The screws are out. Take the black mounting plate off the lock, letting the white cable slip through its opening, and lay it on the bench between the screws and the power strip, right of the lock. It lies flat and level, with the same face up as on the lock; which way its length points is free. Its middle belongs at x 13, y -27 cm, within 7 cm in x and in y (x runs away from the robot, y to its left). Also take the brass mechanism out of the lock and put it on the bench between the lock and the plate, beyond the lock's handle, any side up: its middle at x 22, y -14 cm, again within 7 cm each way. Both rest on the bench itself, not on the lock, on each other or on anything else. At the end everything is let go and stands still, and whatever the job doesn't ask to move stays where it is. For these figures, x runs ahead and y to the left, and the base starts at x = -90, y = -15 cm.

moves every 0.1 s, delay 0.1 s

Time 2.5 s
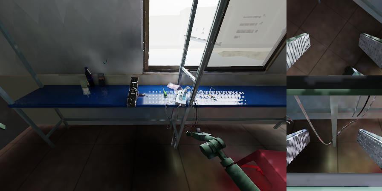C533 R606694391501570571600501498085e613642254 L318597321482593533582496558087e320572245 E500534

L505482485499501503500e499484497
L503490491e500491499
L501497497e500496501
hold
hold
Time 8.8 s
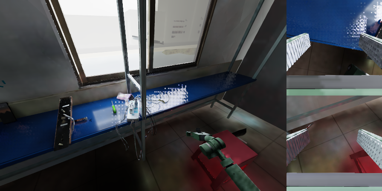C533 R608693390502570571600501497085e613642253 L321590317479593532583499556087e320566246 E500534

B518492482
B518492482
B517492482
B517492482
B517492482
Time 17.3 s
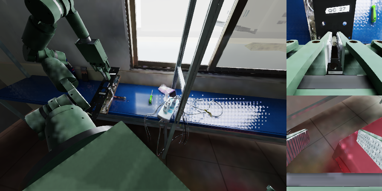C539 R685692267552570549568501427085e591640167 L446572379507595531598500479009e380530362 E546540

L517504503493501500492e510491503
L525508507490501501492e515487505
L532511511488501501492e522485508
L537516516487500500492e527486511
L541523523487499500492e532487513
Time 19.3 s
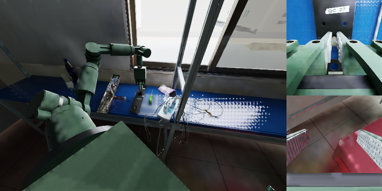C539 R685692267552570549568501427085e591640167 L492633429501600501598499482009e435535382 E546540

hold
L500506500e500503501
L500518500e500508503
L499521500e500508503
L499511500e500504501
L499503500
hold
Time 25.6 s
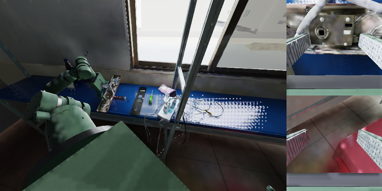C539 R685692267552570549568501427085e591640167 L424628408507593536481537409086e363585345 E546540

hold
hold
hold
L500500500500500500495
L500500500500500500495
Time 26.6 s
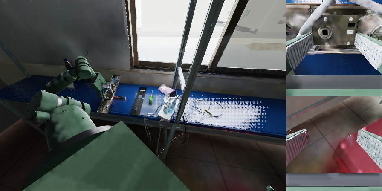C539 R685692267552570549568501427085e591640167 L424628408507593536481537409075e363585345 E546540

L500501500500500500495
L500500500500500500495
L499496498493500501507
L499492497486499503500
L499492493487500503500
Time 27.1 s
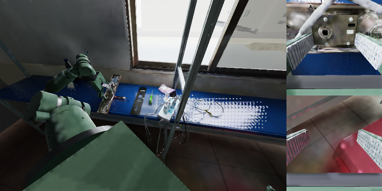C539 R685692267552570549568501427085e591640167 L424627407506596529481529406075e365583348 E546540

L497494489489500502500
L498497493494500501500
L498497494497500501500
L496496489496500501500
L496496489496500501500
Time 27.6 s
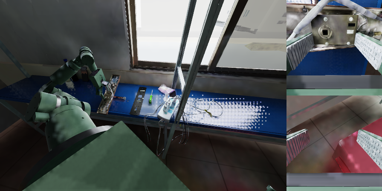C539 R685692267552570549568501427085e591640167 L422624402503599514480514403075e369577356 E546540

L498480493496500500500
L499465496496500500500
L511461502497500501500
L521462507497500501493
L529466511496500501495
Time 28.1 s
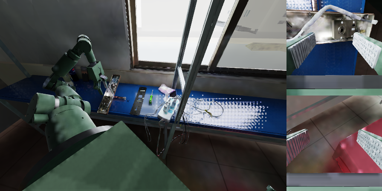C539 R685692267552570549568501427085e591640167 L424610400501600506480506402069e374570363 E546540

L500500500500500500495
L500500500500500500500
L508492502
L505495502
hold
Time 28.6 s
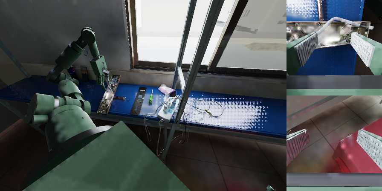C539 R685692267552570549568501427085e591640167 L429605402501600504480504402062e379563368 E546540

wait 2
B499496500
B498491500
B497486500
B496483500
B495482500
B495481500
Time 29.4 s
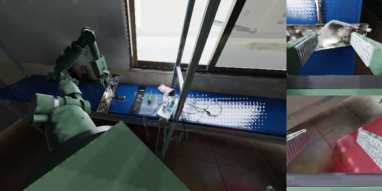C540 R686692266552570549568501427085e592641166 L430606401501600504480504402062e380564368 E546540

B495481500
B496481500
B496481500
B496482500
B496482500
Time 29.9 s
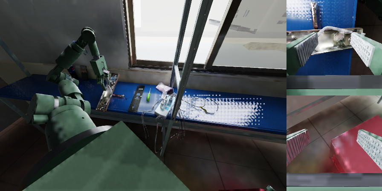C539 R684692267552570549568501427085e590641167 L428605403501600504480504402062e378564369 E546540

B496482500
B496482500
B496481500
B495481500
B495481500
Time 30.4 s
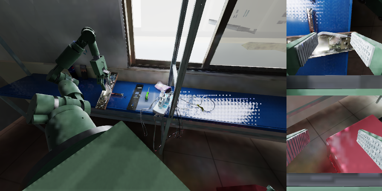C540 R686693266552570549568501427085e593642166 L431606400501600504480504402062e380565367 E546540

B496486500
B498491500
hold
hold
hold
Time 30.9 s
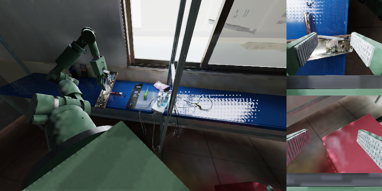C540 R686694267552570549568501427085e592642167 L431607403501600504480504402062e380566369 E546540

hold
L498505499e497505497
L495518497502501497500e488517489
L489532494503502495500e477532476
L482539490505501494500e469538462
L476540486508500495500e465539449
L469537482509499498500e466534439
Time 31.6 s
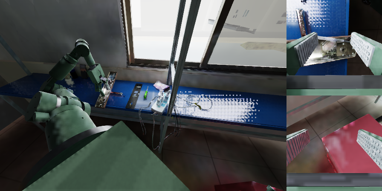C540 R685692268551570549569501427085e592641167 L424619399509599511479513403062e369577355 E546540

L466529480510498500500e470526434
L467519480510498502500e476516436
L472511483508498503500e483508448
L482505489505499502500e491503468
L493502496e497500487
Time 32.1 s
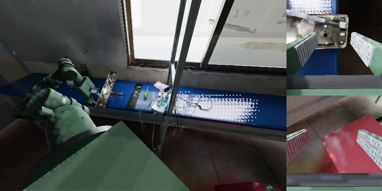C540 R685692268551570549569501427085e592641167 L409630390507596528481529406062e356587326 E546540

hold
hold
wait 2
L500507503e499500497
L501521510502499500500e498501489
L502524510e498501486
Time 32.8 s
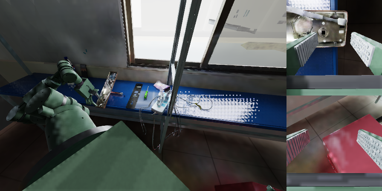C540 R685692268551570549569501427085e592641167 L408633391506595530481531407062e355587322 E546540

L500512502e499500493
L499502499
L500500500
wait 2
L500501501501500500506
L500503501501500500507
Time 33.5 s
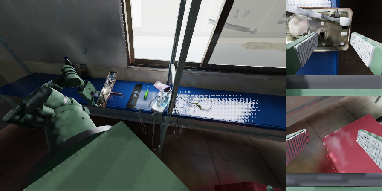C540 R685692268551570549569501427085e592641167 L408637392506595531482532407063e355588319 E546540

L500504501500500500506
L500502501
hold
hold
L501500502
L501501503
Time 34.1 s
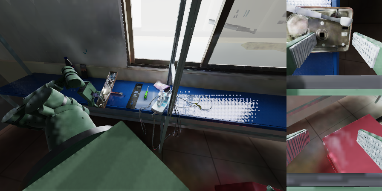C540 R685692268551570549569501427085e592641167 L408638393506595531482532407068e355588319 E546540

L501502502
L500500502
L500498502
L500499502e498493501
L501499502e498493500
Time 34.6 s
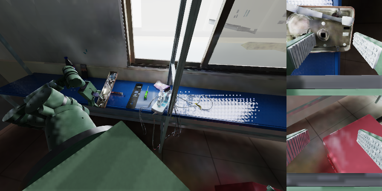C540 R685692267551570549569501427085e592641167 L409638394506595531481532407070e355587320 E546540

L500501501
L501501503
L500500503
L500499501
L500498501
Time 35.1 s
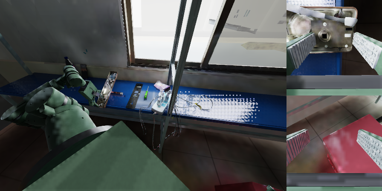C540 R685692268551570549569501427085e592641167 L409638395506595531481532407070e355585321 E546540

L500498502
L501499503
L501501502
Le498494499
L500501501e498494499
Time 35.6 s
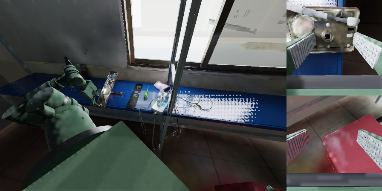C540 R685692267551570549569501427085e592641167 L409638396506595531481532407070e355585322 E546540

L499502501
L500502501
L500500500
L500500500
hold
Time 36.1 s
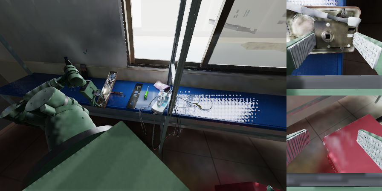C540 R685692268551570549569501427085e592641167 L409638396506595531482532407070e354584321 E546540

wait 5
L500495498
L499490496
L501490497502500499495
L503492499504500499495
L503494500505500499493
L504496500505500499493
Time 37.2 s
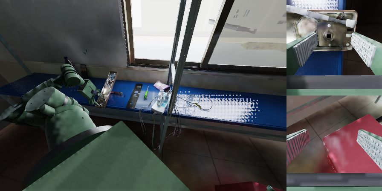C540 R685692267551570549569501427085e592641167 L409634395507593535482536408064e354585320 E546540

L502498500501479491495
L500499500497458483493e500500499
L500500500496454481493e500499501
L500500500496455481495
L500500500496454481493
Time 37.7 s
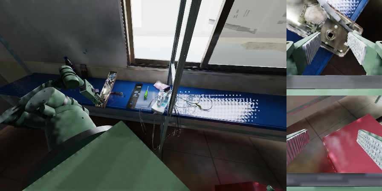C540 R685692267551570549569501427085e592641167 L410634395508592538545531416049e354586317 E546540

L500500500496454481493
L501500500496454481495
L501500500496454481493
L501500501498475490493
L500501501500496499495
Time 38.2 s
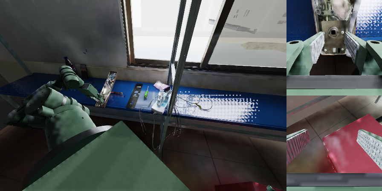C540 R685692267551570549569501427085e592641167 L410634395508592538598501479037e355589318 E546540

L500502501500500500493e497493497
L500503501500500500493e497493497
L499503500500500500495
L500502501
hold
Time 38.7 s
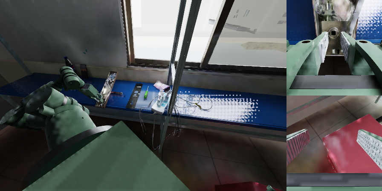C540 R685692267551570549569501427085e592641167 L410635395508592538598500481024e355588317 E546540

hold
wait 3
L500501500
L500502501
L500502501
hold
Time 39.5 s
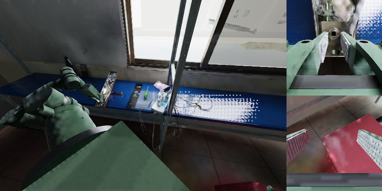C540 R685692267551570549569501427085e592641167 L410635396508592538598500481024e355588317 E546540

L500501500
L500502500
Le498493500
L500501500e497492500
L500502500
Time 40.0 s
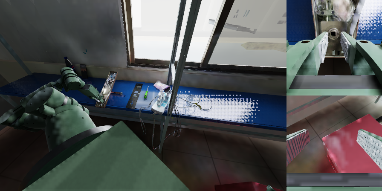C540 R685692267551570549569501427085e592641167 L410636396508592538598500481024e354587316 E546540

L500500500
L500500500
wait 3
L501500500
L502501500
L502501500
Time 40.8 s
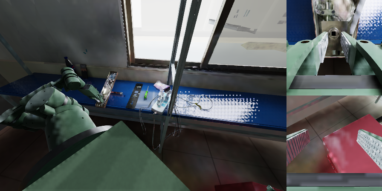C540 R686688265552570549568501427085e592637165 L413632396508592538598500480025e355582317 E546540

L502500499
L502500499
hold
hold
hold
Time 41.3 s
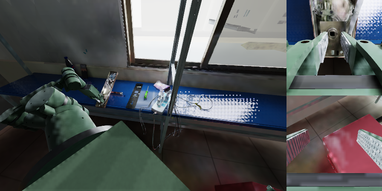C540 R686688265552570549568501427085e592637165 L413632395508592538598500480025e355582317 E546540

hold
L500501500
hold
L501501500
hold
L501501500
L502501500
Le498494499
Le498494498
hold
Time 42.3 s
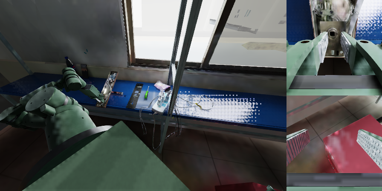C539 R685689263552570548568501426085e590637164 L414632396508592539598500479025e354581318 E546540

hold
hold
L500501499
L501500499
hold
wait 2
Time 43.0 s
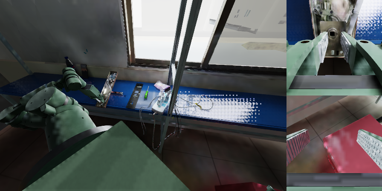C539 R685689263552570548568501426085e590637164 L414632396508592538598500479025e354580318 E546540

L500500499
L500499499e498493497
Le497492497
L498500499500500500515
L498500500500500500515
L498501501500500500512
hold
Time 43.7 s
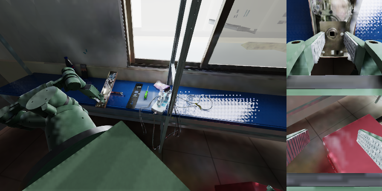C540 R686688265552570549568501427085e592637165 L414632395508592538598500480038e354578316 E546540

L499501500500500500515
L499501501500500500515
L500501501500500500511
Le498494499
Le498494499
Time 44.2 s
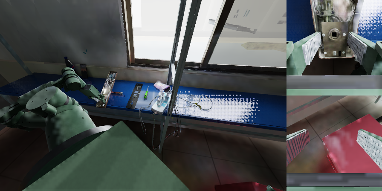C540 R686688265552570549568501427085e592637165 L413632396508592538598500480052e354578316 E546540

hold
hold
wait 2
L500500499
hold
L500500498
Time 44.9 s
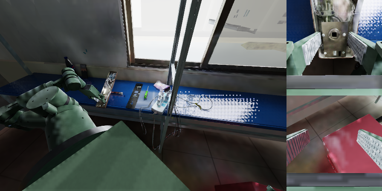C540 R686688265552570549568501427085e592637165 L414633395508592538598500480052e354577315 E546540

L500501497
L500501497500499500500
L500501498
L500501498500499499500e498493496
Le498492496
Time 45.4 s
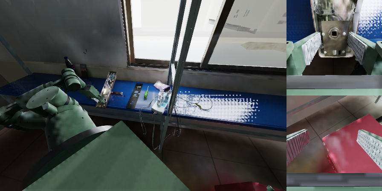C540 R686688265552570549568501427085e592637165 L414633395508592539598499481052e354577315 E546540

L499501498
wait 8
L500500501
L500501501
hold
L500501500
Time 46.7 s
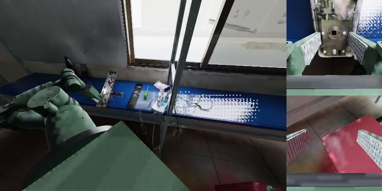C540 R686689265552570549568501427085e592637165 L414633394508592539598499481053e353575313 E546540

L500500500
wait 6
L500500500500499500496
L501500500500498499500
hold
L500500500
hold
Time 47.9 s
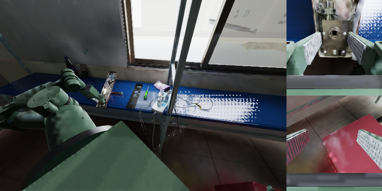C540 R686689265552570549568501427085e592637165 L414633394508592539599498483050e353575313 E546540

L500499500
L500498499
hold
hold
hold
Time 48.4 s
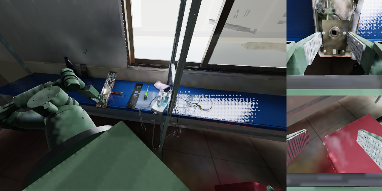C540 R686689264552570549568501427085e592637165 L414633394509592539599498483049e353575313 E546540

hold
L501500500
L502500500
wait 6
L500501499
hold
L500501500
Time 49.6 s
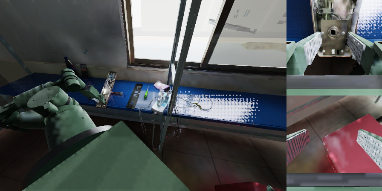C540 R686689265552570549568501427085e592637165 L414633394509592539599498483049e353575313 E546540

hold
L500501500
L500501500e498492498
L500502501e498491498
L499502500
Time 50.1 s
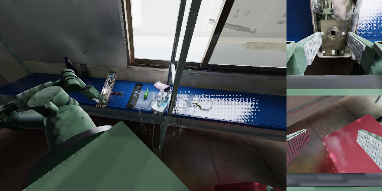C540 R686689265552570549568501427085e592637165 L414633394509592539599498483049e353574313 E546540

L500501500
L500501501
L500502501
hold
L501501500
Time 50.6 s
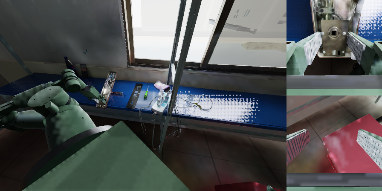C540 R686689265552570549568501427085e592637165 L414634394509592539599498483049e353573313 E546540

L500500500
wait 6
L501500500
hold
L500501500
L500501500e498492498
L501501501e498491499
L500502500
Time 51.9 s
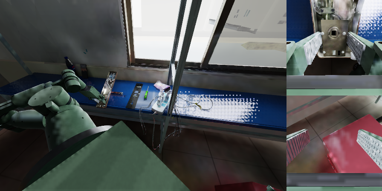C540 R686689265552570549568501427085e592637165 L414634395509592539599498483049e352572312 E546540

L500500500
hold
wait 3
L501500500
L502499500
L501499500500500500505
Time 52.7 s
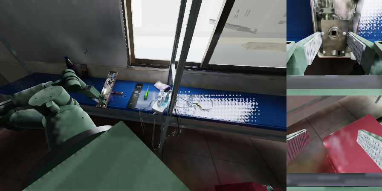C539 R685689263552570548568501426085e590637164 L414634395509592539598498482049e352571314 E546540

L501500500500500500505
L501500500500500500505
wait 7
L500500500
L499501500
hold
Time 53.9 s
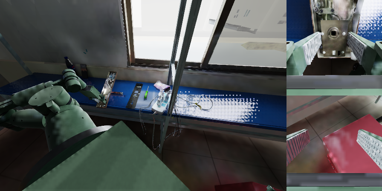C540 R686689264552570549568501427085e592637165 L415634395508592539599498483051e352571313 E546540

L500501500
L500501500
L500501500
L499502501e499493498
L499502501e499492497
